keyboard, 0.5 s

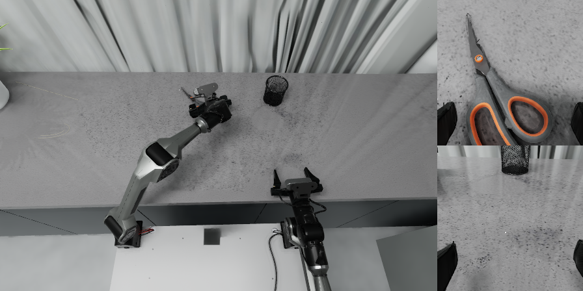R 252 839 331, -7 24 97, 100 -3 8, 100. L -54 854 639, -29 65 70, 93 2 36, 100. Camera 887, 0 89 46, 100 0 0

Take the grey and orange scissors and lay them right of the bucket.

L> f15
